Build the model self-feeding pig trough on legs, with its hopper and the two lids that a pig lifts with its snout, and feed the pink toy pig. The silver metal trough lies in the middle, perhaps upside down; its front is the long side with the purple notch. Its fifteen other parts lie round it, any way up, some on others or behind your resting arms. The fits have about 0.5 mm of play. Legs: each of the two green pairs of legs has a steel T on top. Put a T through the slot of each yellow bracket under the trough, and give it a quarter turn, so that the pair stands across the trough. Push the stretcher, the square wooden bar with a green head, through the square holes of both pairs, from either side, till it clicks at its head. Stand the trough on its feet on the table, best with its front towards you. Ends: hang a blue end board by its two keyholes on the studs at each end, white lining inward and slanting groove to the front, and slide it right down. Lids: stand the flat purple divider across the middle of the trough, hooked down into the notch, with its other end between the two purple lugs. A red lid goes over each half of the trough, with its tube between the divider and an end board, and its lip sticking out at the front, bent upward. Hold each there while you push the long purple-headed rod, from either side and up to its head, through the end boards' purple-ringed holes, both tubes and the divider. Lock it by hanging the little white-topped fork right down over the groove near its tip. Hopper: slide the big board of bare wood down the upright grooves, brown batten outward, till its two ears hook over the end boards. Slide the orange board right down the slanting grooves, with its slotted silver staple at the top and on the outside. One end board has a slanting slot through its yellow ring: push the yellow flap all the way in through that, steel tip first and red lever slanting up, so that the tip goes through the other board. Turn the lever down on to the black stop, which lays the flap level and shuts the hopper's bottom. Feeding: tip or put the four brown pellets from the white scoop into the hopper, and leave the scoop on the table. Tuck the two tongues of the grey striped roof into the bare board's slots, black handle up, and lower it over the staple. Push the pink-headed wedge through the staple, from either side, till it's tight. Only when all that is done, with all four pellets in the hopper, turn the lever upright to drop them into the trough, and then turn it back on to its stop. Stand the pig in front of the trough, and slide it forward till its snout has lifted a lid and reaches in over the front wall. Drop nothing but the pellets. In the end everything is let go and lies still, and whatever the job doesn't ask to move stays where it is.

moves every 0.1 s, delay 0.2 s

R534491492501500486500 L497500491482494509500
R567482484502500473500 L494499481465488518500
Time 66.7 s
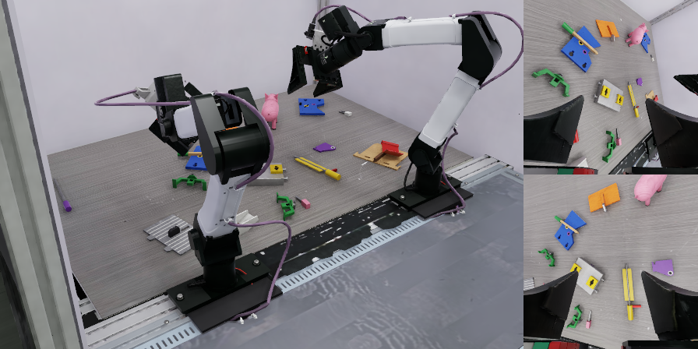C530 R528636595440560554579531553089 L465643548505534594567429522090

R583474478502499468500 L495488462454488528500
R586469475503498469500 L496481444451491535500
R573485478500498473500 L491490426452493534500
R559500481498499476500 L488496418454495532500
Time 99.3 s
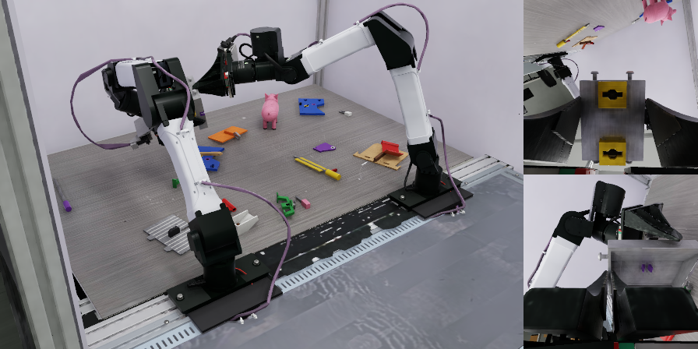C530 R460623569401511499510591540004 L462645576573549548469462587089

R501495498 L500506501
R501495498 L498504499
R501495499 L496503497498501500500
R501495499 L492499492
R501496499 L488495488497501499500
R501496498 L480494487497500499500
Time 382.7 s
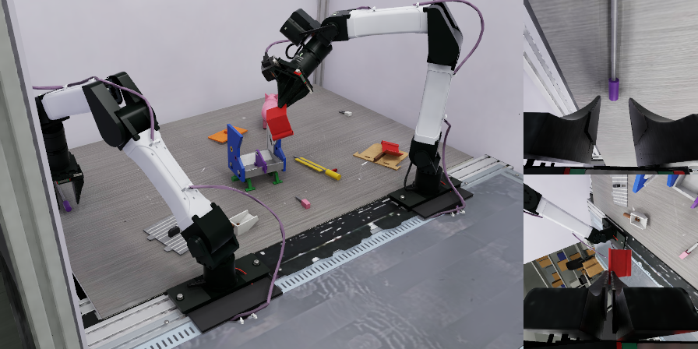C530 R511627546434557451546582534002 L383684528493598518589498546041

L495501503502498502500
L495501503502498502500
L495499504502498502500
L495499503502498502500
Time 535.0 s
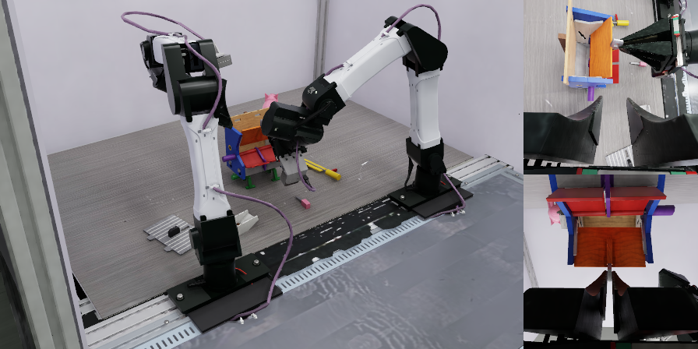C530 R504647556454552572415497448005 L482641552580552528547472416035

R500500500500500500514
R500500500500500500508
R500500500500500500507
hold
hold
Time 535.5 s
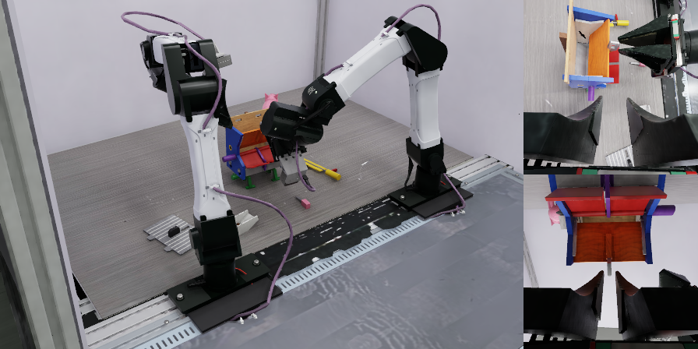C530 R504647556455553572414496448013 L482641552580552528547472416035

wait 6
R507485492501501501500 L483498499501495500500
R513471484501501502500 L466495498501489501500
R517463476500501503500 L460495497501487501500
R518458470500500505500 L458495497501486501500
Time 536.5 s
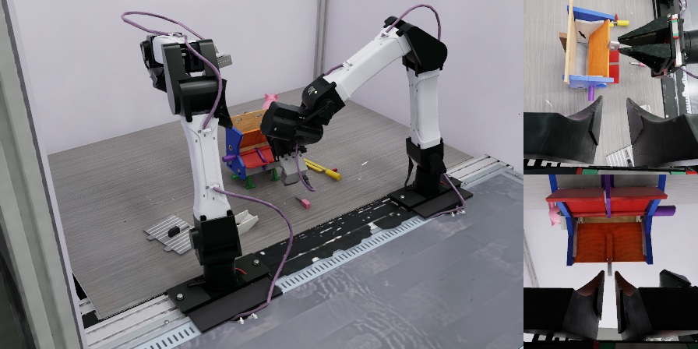C530 R505647555455554572414497449013 L480641552580552530549472417035

R515447495491508517500 L475495497501492501500
R512437520483515529500 L489495498501496501500
R518433546475524536505 L497495499
R525436560470529539505 L498495499
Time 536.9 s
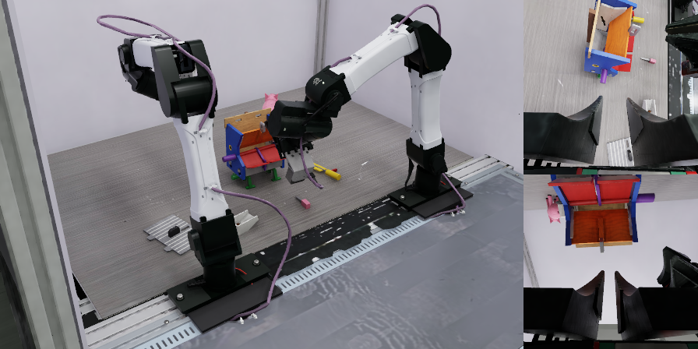C530 R507637548451554569414486450013 L470641551576552539558472424035

R532456562466533537508 L498495499
R535476558464535535500 L498495499
R536498551462537532506 L499495499
R537511547461539531500 L499495499
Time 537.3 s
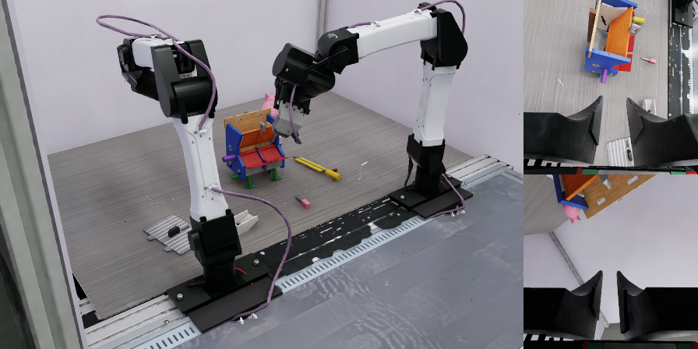C530 R514620569454555570417445488022 L470641551576552539558472424035

R536524539460542528506 L500495499
R535531533460544527500 L499496499
R534535523461546526507 L500497500
R534540516462548524500
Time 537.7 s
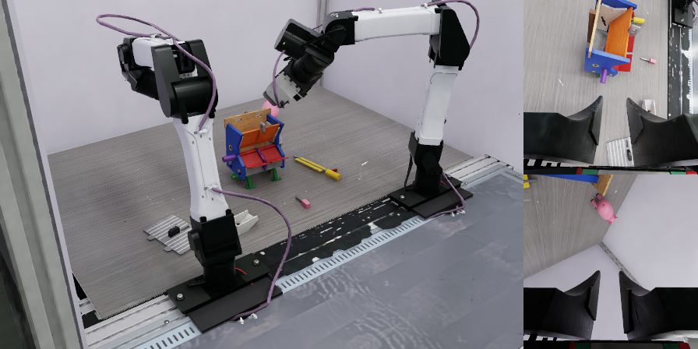C530 R526626586468568566439432541028 L470640551576552539559473424035

R532543507462550521506
R530543501462551520500
R532547491462553515506 L499502500
R534551482462554511500 L499502500
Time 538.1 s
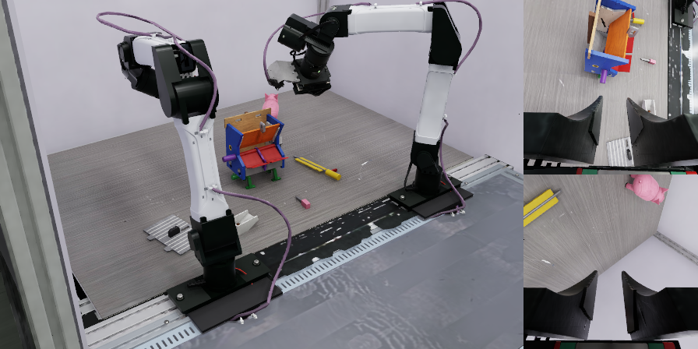C530 R537638594484583553482445581034 L470639551575552540559473424035

R529549473462555508506
R525546468462556505500
R518541461462556502500
R514537456462556499500
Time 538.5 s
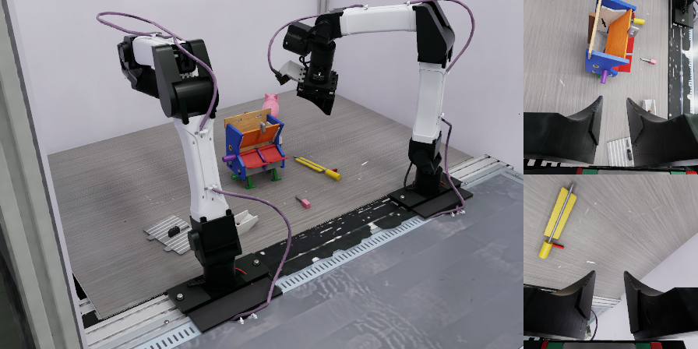C530 R547652593497596528533474591041 L470639551575552540559474424035

R505536443462548492500
R498535433462540487500
R492531434470522486500
R491527438477507487500
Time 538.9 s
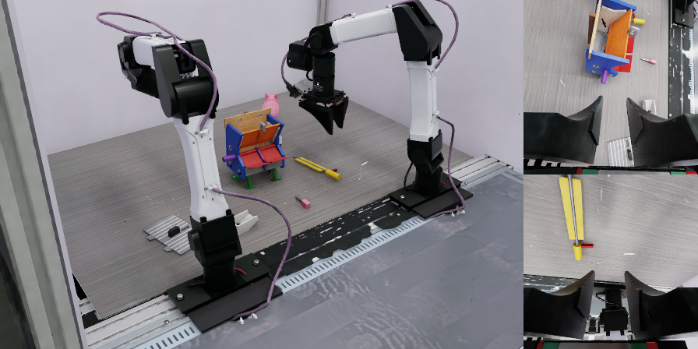C530 R550665585507600495572498569041 L470639551575552540559474424035

R493522454486501493500
R497522470492500497500
R501515485495503499500
R499509493497503501500
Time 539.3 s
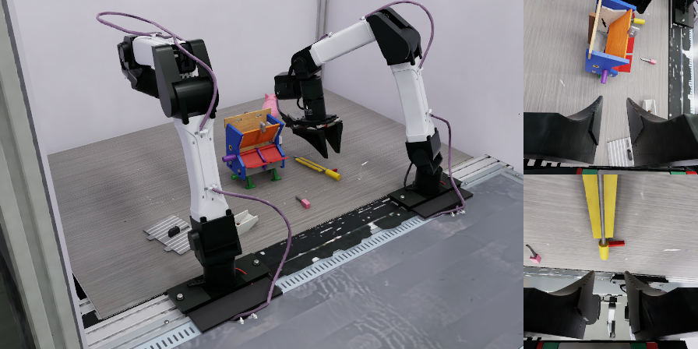C530 R547675570517596479574502567041 L470639551575553540559474424035

R497503495497503501500
R498501494497503501500
R500500493496503500500
R501499492496502499500
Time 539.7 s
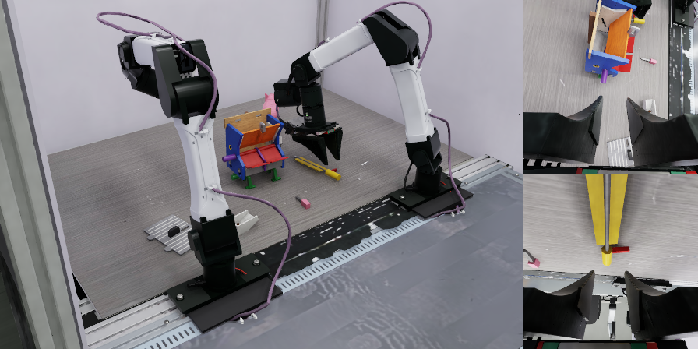C530 R547677570516596479574502567041 L470639551575553540559474424035

R502499493497502499500
R502499495497501499500
R503499496
R502499498
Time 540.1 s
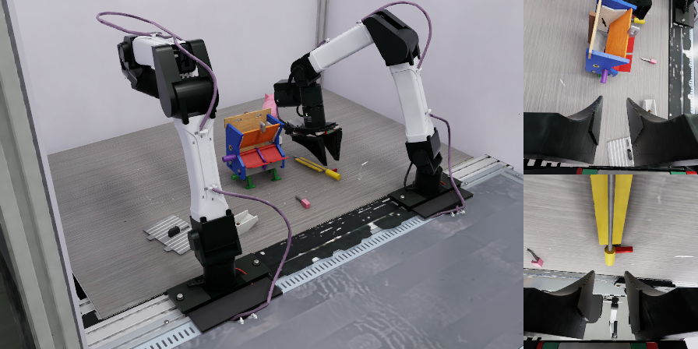C530 R547677569515596477576504565041 L470639551575553540559474424035

R502499499
R503499499
R503499499
R503499499
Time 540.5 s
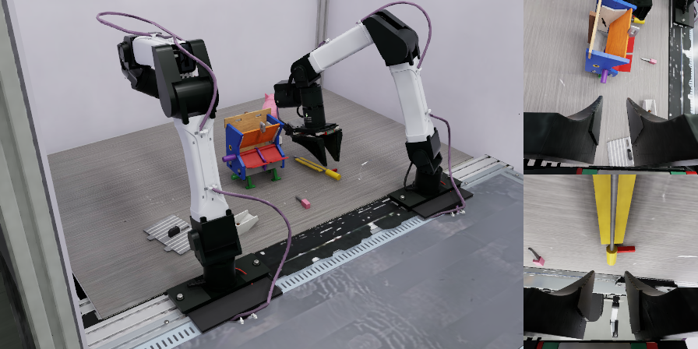C530 R546677569515596476576505565041 L470639551575553540559474424035

R502499500
hold
hold
hold
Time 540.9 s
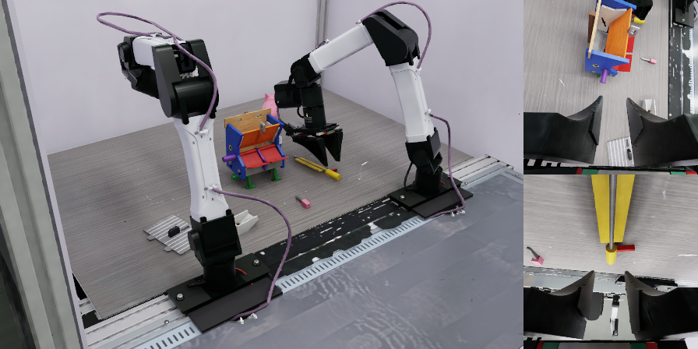C530 R547677568516596475576504565041 L470639551575553540559473424035

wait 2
R501506504499501506500
R503512507497501512500
R502515503497501510500
R495512501500500510500
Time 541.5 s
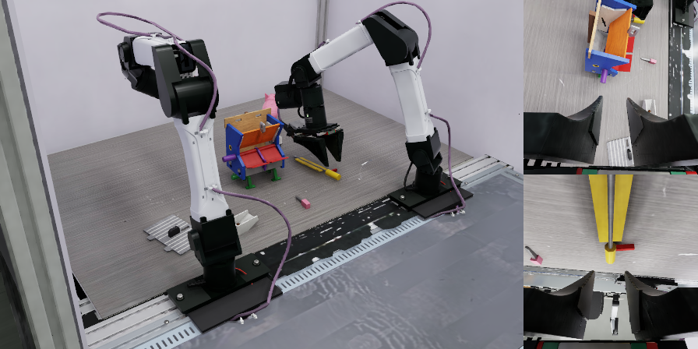C530 R550679568516595472577506564041 L470639551575553540559473424035

R486508499502498509500
R486507496502498507500
R488505496502498506500
R490506496502499505500
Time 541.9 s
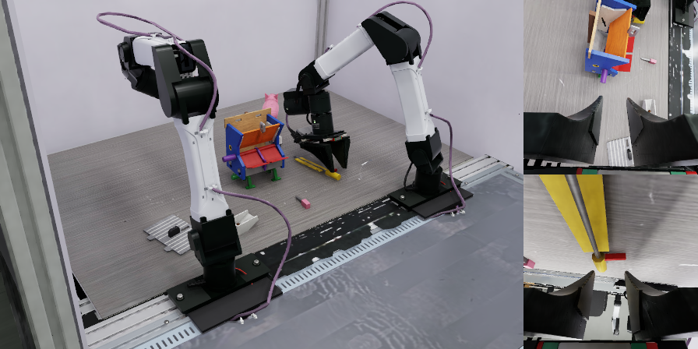C530 R551682568513594469578509562041 L470639551575553540559473424035

R493507496501499504500
R493508496501499504500
R493507496501499504500
R492505497501499504500
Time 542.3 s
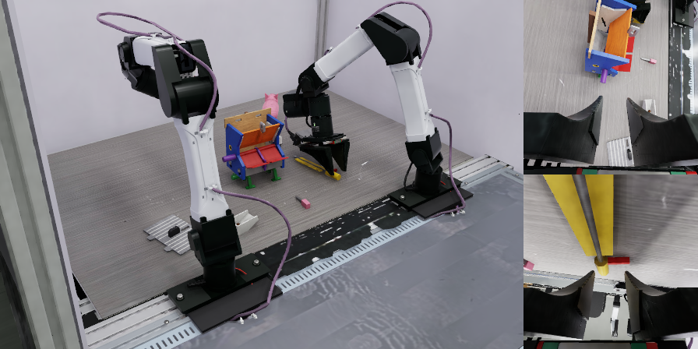C530 R552684567513594469577510563041 L470639551575553540559473424035

R491504498501499504500
R491503499502500504500
R491503499502500504500
R491502499501500503500
